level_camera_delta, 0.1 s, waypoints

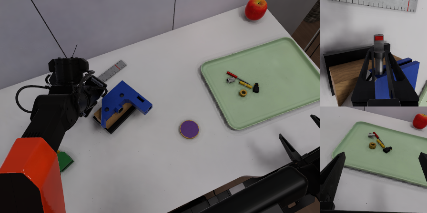R 359 567 197, -47 5 88, 87 -18 47, 94. L -183 604 320, 8 82 57, 56 -50 65, 14. Camera 687, 0 91 41, 100 0 0

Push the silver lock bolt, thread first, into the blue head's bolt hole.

L504499497500500502486
